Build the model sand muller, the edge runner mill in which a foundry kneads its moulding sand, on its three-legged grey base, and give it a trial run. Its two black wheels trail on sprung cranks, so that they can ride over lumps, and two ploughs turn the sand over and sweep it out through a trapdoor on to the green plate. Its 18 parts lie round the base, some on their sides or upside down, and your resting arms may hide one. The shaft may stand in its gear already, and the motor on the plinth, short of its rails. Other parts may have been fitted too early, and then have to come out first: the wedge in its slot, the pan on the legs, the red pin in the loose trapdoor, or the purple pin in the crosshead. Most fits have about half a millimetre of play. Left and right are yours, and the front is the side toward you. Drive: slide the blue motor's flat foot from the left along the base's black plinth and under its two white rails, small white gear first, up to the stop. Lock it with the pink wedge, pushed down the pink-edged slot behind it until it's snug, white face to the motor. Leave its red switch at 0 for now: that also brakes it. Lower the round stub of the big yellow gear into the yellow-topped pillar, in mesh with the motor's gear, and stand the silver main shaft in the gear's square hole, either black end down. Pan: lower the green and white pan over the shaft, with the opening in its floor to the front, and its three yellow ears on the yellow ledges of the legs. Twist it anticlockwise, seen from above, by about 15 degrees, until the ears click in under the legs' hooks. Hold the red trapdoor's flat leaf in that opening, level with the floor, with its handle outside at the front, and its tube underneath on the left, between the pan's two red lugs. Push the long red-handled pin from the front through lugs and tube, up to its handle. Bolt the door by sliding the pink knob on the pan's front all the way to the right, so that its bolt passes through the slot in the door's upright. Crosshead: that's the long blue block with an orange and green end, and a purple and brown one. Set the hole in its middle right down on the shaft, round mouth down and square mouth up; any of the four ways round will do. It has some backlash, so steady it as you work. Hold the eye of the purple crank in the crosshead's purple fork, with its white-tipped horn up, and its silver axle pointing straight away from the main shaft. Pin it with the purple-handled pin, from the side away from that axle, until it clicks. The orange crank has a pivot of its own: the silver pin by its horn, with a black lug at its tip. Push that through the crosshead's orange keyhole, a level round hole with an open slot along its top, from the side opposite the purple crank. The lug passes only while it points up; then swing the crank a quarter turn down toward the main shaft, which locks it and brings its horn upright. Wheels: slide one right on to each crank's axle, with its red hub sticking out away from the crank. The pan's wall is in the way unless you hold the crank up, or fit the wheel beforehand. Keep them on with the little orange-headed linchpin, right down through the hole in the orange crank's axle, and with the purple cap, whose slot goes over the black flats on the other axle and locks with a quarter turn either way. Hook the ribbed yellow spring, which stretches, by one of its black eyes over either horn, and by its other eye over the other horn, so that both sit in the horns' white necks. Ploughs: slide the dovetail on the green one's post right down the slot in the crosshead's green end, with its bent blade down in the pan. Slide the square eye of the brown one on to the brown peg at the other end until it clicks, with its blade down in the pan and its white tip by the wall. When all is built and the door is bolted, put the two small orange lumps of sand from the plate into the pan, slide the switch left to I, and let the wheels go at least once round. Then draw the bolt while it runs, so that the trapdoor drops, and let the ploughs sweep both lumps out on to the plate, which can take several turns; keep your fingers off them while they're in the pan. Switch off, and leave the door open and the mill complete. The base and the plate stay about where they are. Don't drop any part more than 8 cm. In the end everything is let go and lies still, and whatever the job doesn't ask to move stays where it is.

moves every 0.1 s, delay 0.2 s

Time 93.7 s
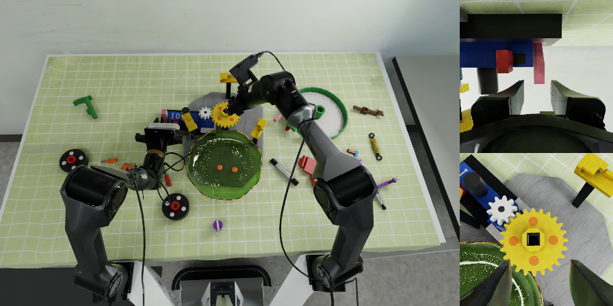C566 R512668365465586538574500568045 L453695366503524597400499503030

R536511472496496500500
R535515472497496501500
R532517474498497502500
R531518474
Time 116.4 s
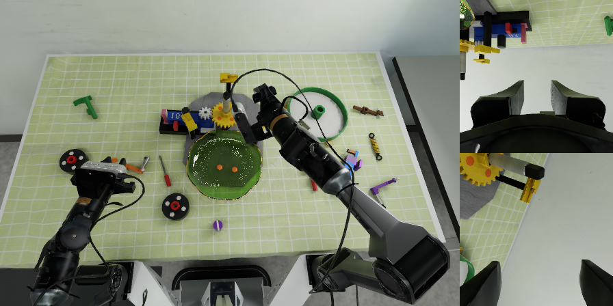C566 R528646354480552583462418543062 L435662316511542590401500512030

R519502518494514522500
R519503519495515522500
R520503519496515522500
R521503520496515522500
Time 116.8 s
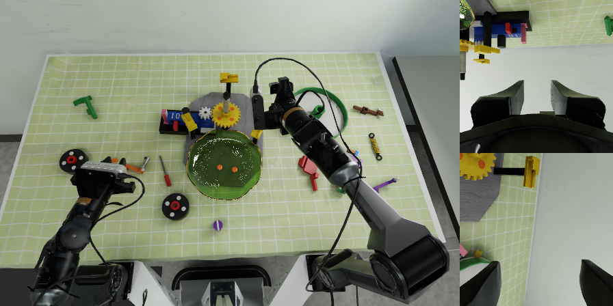C566 R536649358483556581488417554062 L435662316511542590401500512030

R521503521497515522500
R521503520497515522500
R521504520497515522500
R522504520498516521500
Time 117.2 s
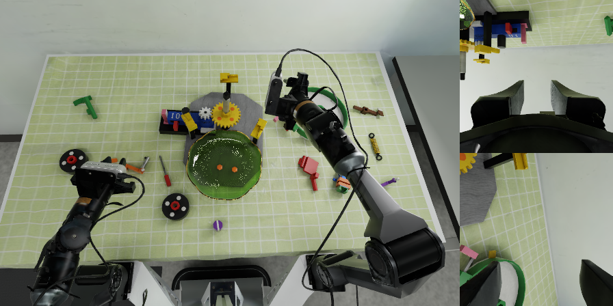C566 R545652364486558580516422560062 L435662316511542590401500512030

R522505520498516521500
R523506520499516522500
R523507519499516522500
R523508519499516522500
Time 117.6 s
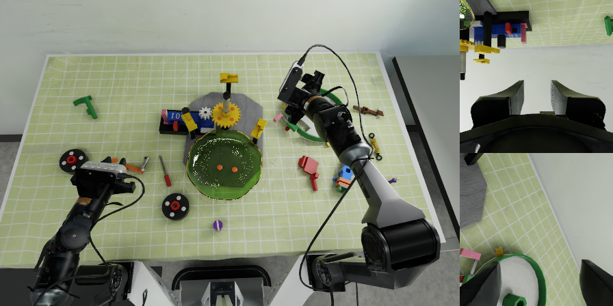C566 R553656369488561579542431559062 L435662316511542590401500512030

R523509518499516521500
R524510518500516521500
R525512518500516521500
R525514517500516520500
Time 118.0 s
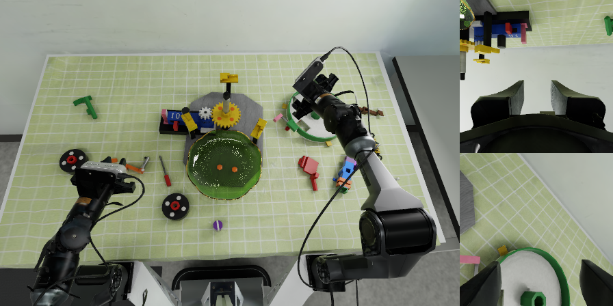C566 R561662373489562577566446552062 L435662316511542590401500512030

R525518516499516519500
R525521515499517519500
R525526513499517519500
R525530511498517518500
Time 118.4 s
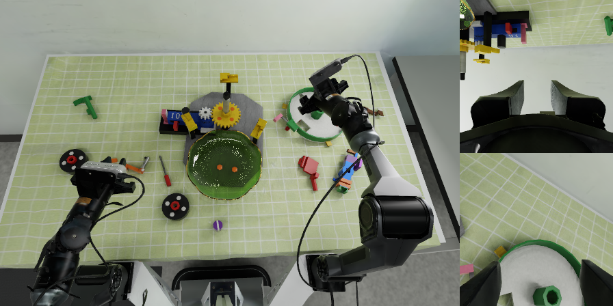C566 R569668378490563577585465540062 L435662316511542590401500512030

R523535507497516517500
R522538505496516516500
R516529504497512512500
R515528502497512510500
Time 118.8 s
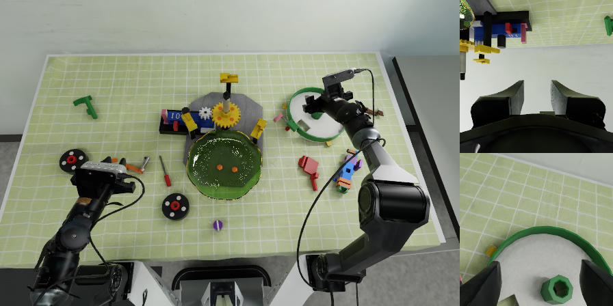C566 R577679380491565576596486524062 L435662316511542590401500512030

R515528501497512509500
R516529500496512509500
R512520500498509506500
R510516499498507505500
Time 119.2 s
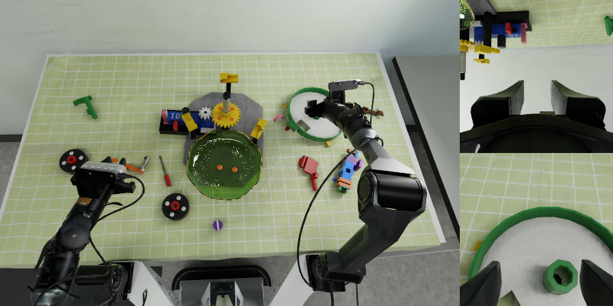C566 R581689380493568573599499511062 L435662316511542590401500512030

R509514499498507504500
R509515499498507504500
R508514499498506503500
R507512499499506503500
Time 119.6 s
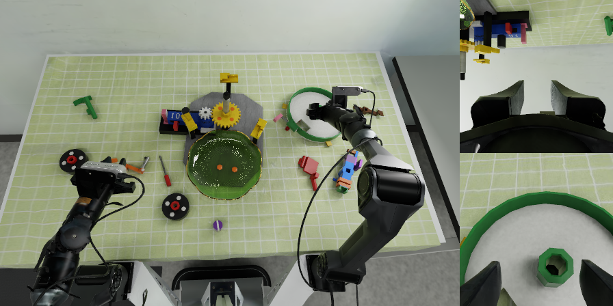C566 R584694380495569572600504503062 L435662316511542590401500512030

R507511499499505502500
R506510499499504502500
R506510499498504502500
R506510499498504502500
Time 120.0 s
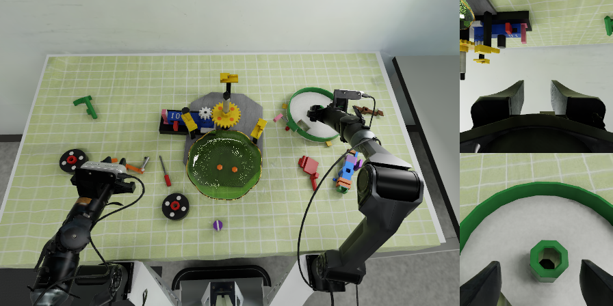C566 R586697379496570571600508497062 L435662316511542590401500512030

R505508499499503501500
R503505500
R502503500
R502502501
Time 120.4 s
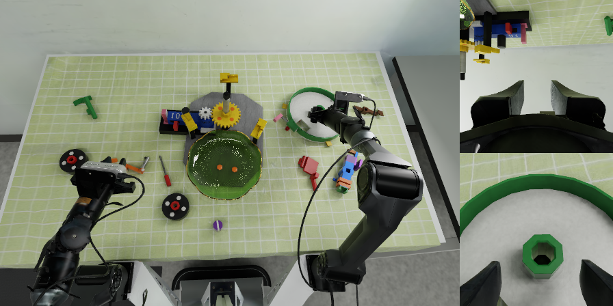C566 R587700379497571570599510494062 L435662316511542590401500512030

R502502501
R502502500
R501502501
hold
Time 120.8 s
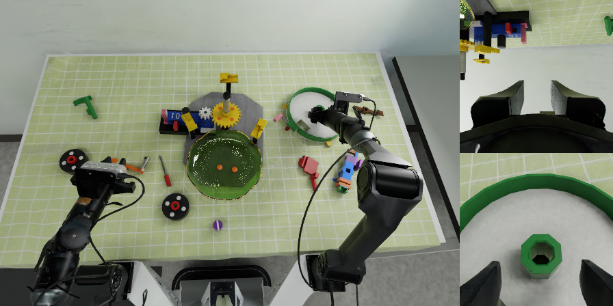C566 R587700379497571570599510494062 L435662316511542590401500512030

hold
hold
hold
hold
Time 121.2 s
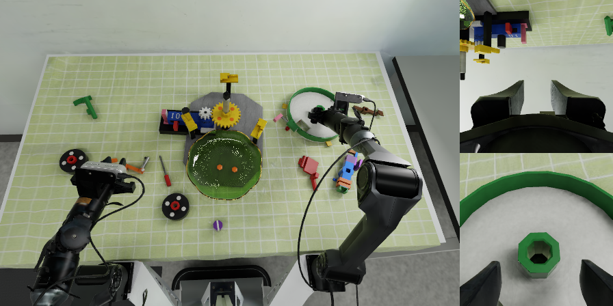C566 R588701379498572570599510493062 L435662316511542590401500512030

R499503505
R499507508
R498508511
R498507511
R497505510
R498502507
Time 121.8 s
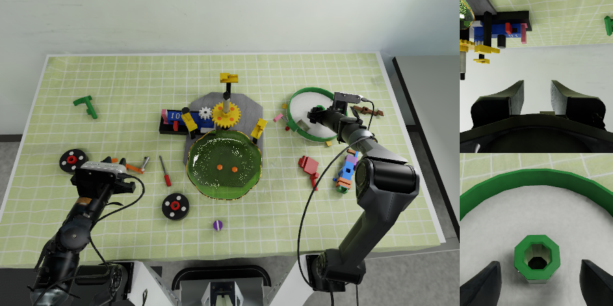C566 R588703381498572569599510493062 L435662316511542590401500512030

R498502507
R498503507
R498504508
R498503508
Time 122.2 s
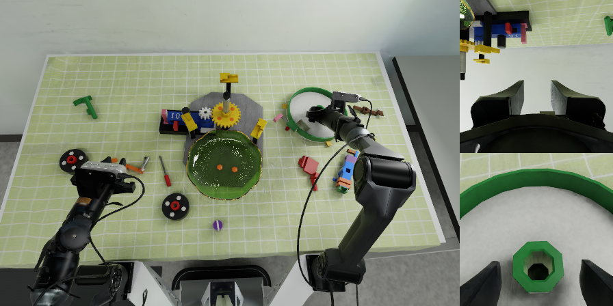C566 R588705383498572569599509493062 L435662316511542590401500512030

R498501506
R497499504
R497498503
R497498502
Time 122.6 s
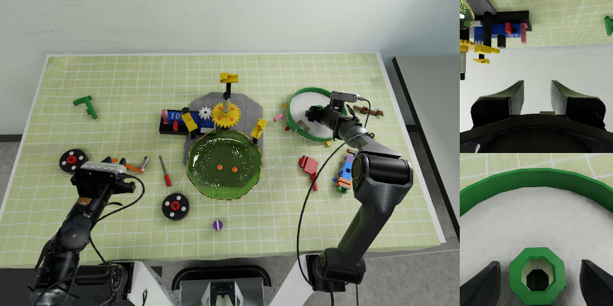C566 R588707384498572569599509492062 L435662316511542590401500512030

R498498502
R498498502
R498498502
R498498501
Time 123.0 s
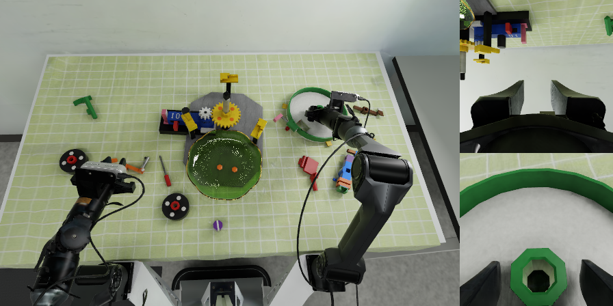C566 R588707384498572569599509493062 L435662316511542590401500512030

hold
hold
R500500500500500501460
R500500500500500501460
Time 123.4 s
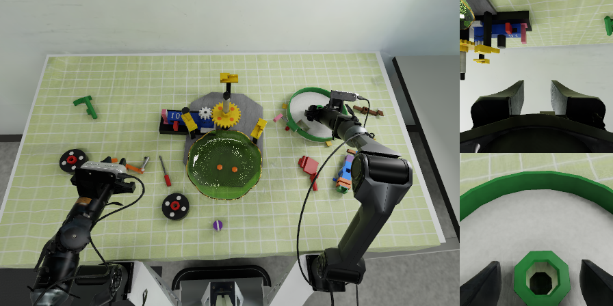C566 R587707385498572570599509493062 L435662316511542590401500512030

R500500500500500501460
R501500500500500500465
R501500500500500500465
R501500500500500500465
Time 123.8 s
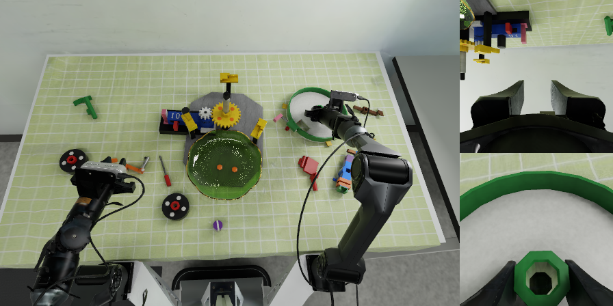C566 R587707385498572570599509493036 L435662316511542590401500512030

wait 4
R502485501501501500490
R503469501502501499490
R502450506506501499490
R499431513511500499490
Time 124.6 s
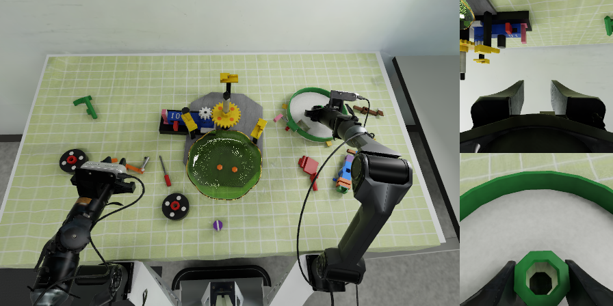C566 R588706384498572569599509493036 L435662316511542590401500512030

R489417521516497498490
R482411524518495498490
R485432518514496498490
R473438515512494499490
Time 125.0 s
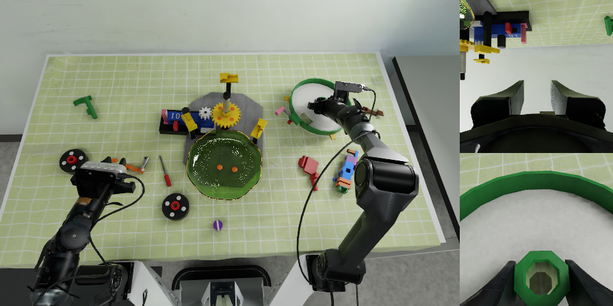C566 R586693387497568573599509496036 L435662316511542590401500512030

R460439514512491500490
R448434513512488501490
R442428512512487501490
R460441508511491501490
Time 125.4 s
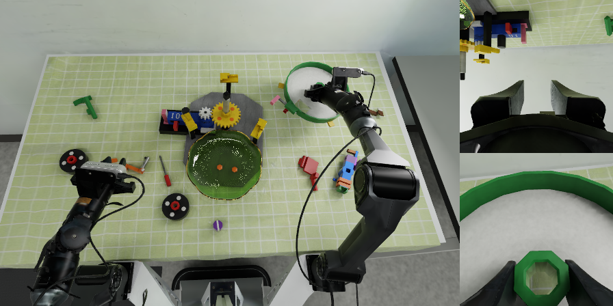C566 R577680391490563577599510505036 L435662316511542590401500512030

R460444504510492500490
R455443502509491500490
R445438499509489500490
R438433495509488501490
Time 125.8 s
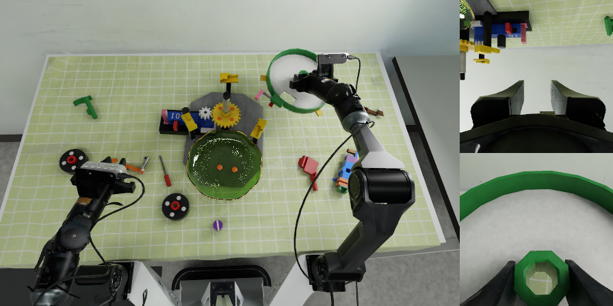C566 R561669392478560577598510519036 L435662316511542590401500512030

R456443496509492501490
R465449494508494501490
R469452494508495501490
R466450493508495501490
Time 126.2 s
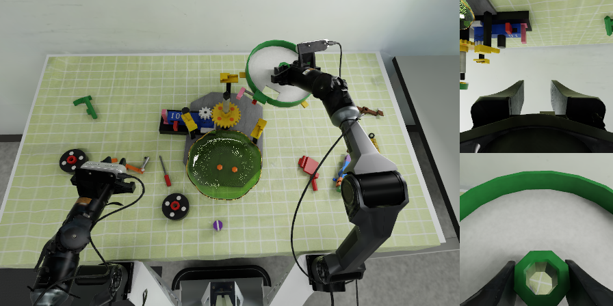C566 R544659390469560574594509533036 L435662316511542590401500512030

R472452494509496502490
R470450491509496502490
R466449489508496502490
R464447487508496501490
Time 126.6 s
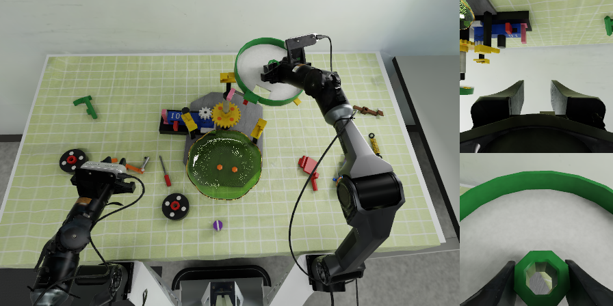C566 R535654387465561571592508538036 L435662316511542590401500512030

R472450490509497502490
R472451487509497502490
R468450484508497502490
R466447482508497502490
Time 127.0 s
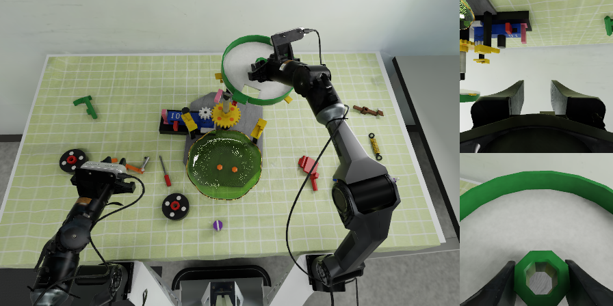C566 R525648383463562569590507543036 L435662316511542590401500512030

R474450486508498503490
R471456483507499502490
R466460480506499501490
R463463478505500500490
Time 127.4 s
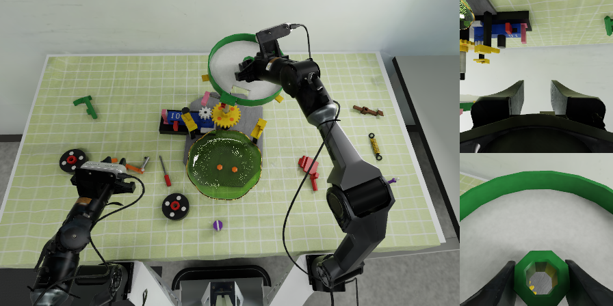C566 R516642378462563567589505546036 L435662316511542590401500512030

R469481486502500500490
R477501495500500500490
R484514502498500499490
R491508504
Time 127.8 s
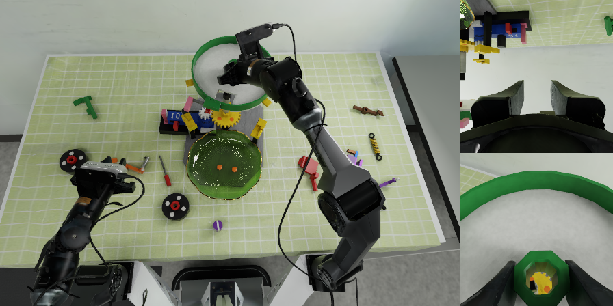C566 R506640372464566566589503546036 L435662316511542590401500512030

R492504503502500501490
R492498502504499502490
R492495502505499503490
R491494504506499503490
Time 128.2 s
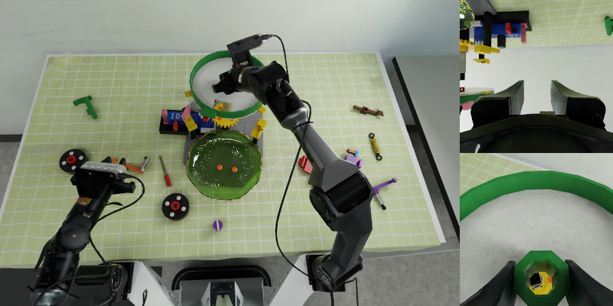C566 R505650372468573560589501545036 L435662316511542590401500512030

R491490504506499504490
R492488504507499504490
R492486503507499504490
R492486503507499505490
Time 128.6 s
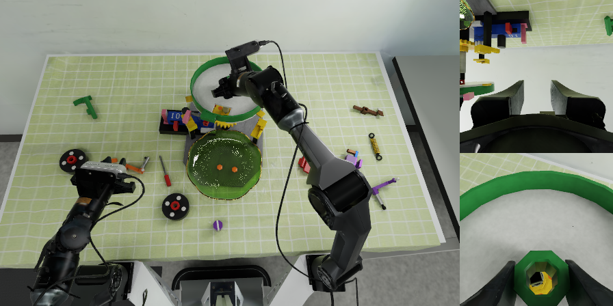C566 R505656372470575559589501545036 L435662316511542590401500512030

R492486503507499505490
R492486503508498505490
R493486502507499504490
R494486500506499503490
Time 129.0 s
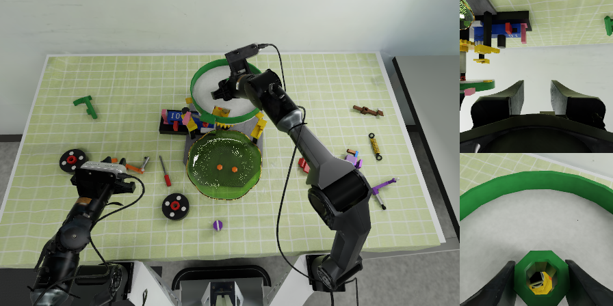C566 R504658372469574560589501545036 L435662316511542590401500512030

R495486500505499503490
R495486500505499503490
R495486500505499503490
R495486500504499503490
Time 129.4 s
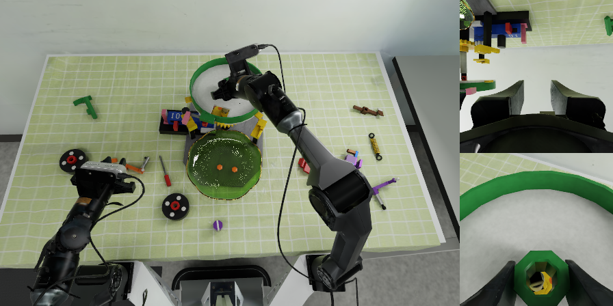C566 R504658373469573561589501545036 L435662316511542590401500512030

R495486500504499503490
R495486500504499502490
R495487500504499502490
R497488500504499502490
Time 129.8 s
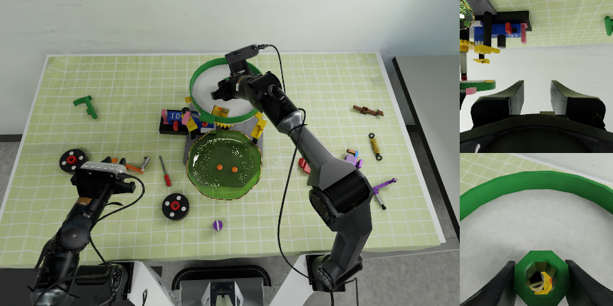C566 R504658373468573561589501545036 L435662316511542590401500512030

R498489501503500502490
R499492501
R500495501
R500496501
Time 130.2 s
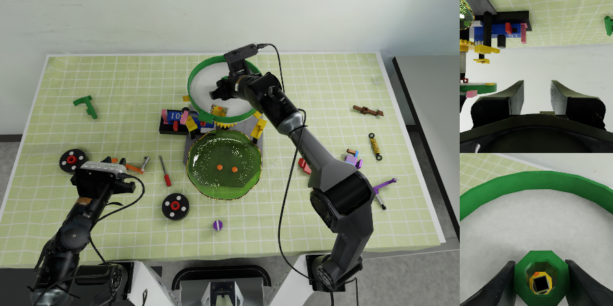C566 R503656372467571562589502546036 L435662316511542590401500512030

R500497501
R500498501
hold
hold
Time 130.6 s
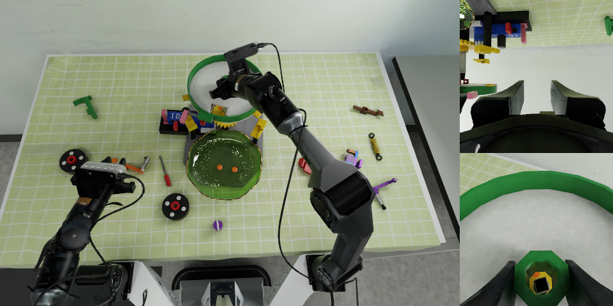C566 R503655373466570563589502546036 L435662316511542590401500512030

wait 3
R501503499
R502505499
R502507499
R502509499499500499490
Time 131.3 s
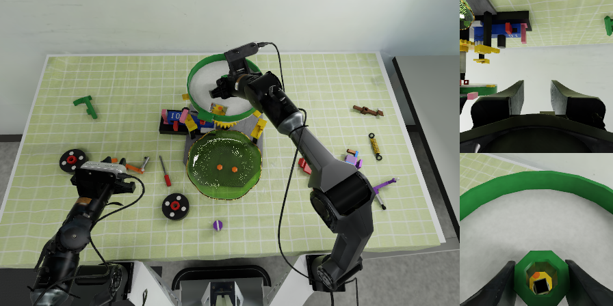C566 R503655373466570563589502546036 L435662316511542590401500512030

R502508499
R502505500
R502505500
R501504500
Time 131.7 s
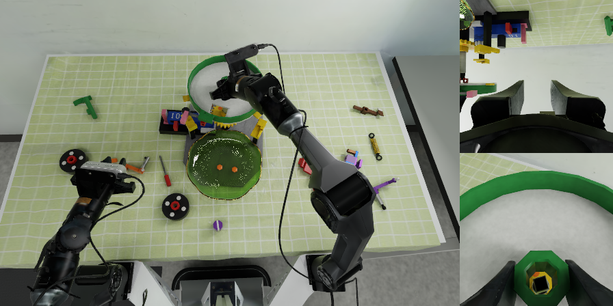C566 R503656372467570563589501546036 L435662316511542590401500512030

R501504500
R502504500
R501504500
R501503500
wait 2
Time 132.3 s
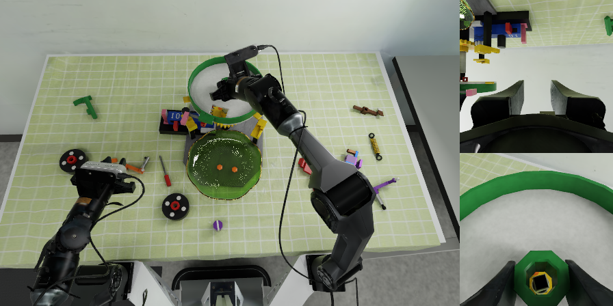C566 R503657372467571562589501546036 L435662316511542590401500512030

hold
R501502500
R501504500
R501505500
R500505500
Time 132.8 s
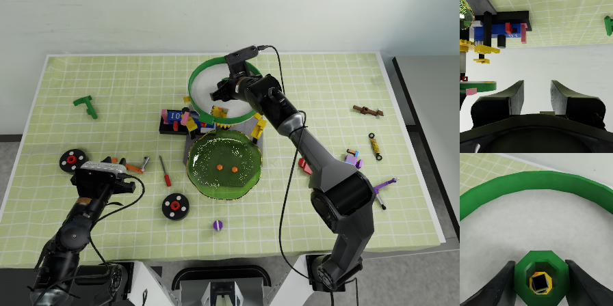C566 R503658372467571562589501546036 L435662316511542590401500512030

R500505501
R500506500
R500506500
R500507500
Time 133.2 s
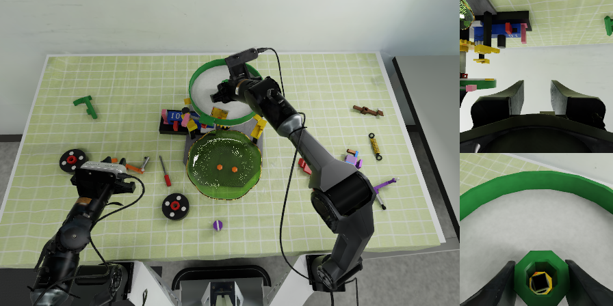C566 R503660372467571562589501546036 L435662316511542590401500512030

R500506500
R500506500
R500507500
R500507500
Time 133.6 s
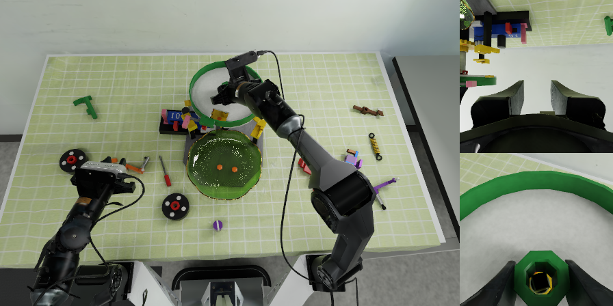C566 R503662372467571562589501546036 L435662316511542590401500512030

R500507500
R500507500
R500508500
R500507500
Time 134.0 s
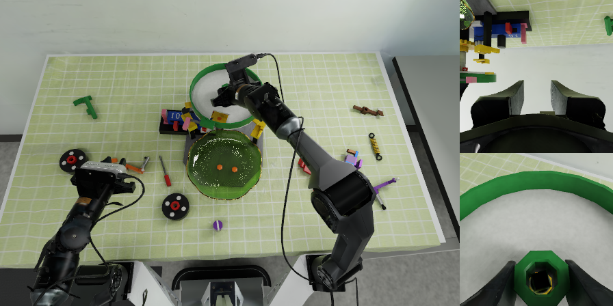C566 R503664372467571563589501546036 L435662316511542590401500512030

R500508500
R500509500
R500509500
R500510500
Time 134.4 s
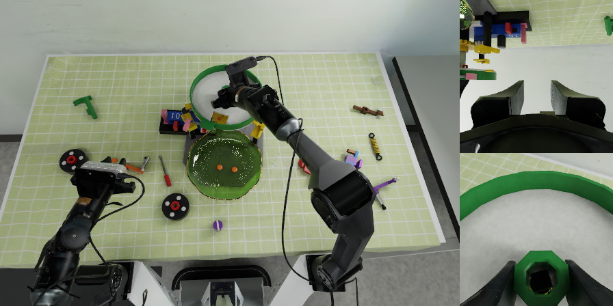C566 R503666372467570563589501546036 L435662316511542590401500512030

R500511500
R500511500
R500512500
R500513500
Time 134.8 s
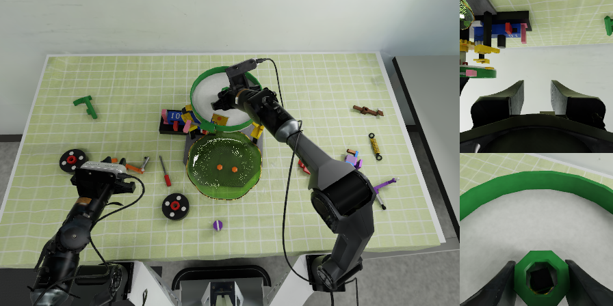C566 R503668372466570563589501546036 L435662316511542590401500512030

R500512500
R500514501
R500515500
R500515500
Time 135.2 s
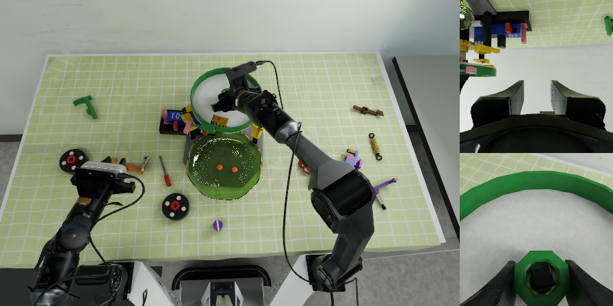C566 R503670372466569564589501546036 L435662316511542590401500512030

R500516500
R500516500
R500515500
R500516500
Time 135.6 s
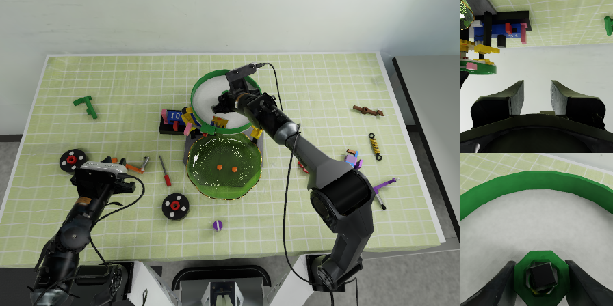C566 R503672372466569564589501546036 L435662316511542590401500512030

R500516500
R500516500
R500516500
R500517500
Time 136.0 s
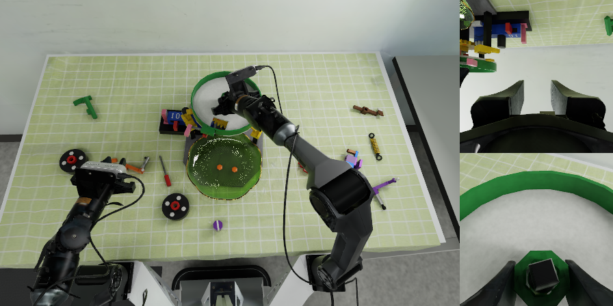C566 R503674373466569564589502545036 L435662316511542590401500512030

R500516500
R500514500
R500511500
R500510499
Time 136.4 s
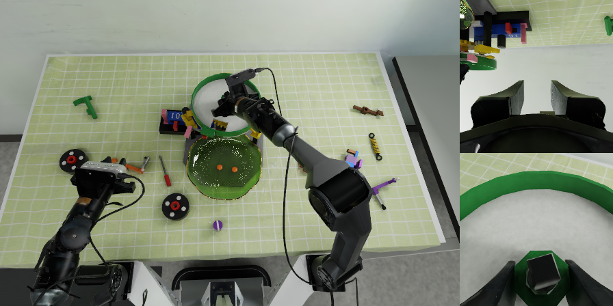C566 R503677373466569564589502545036 L435662316511542590401500512030

R501509499
R500508499
R500507500
R501505499
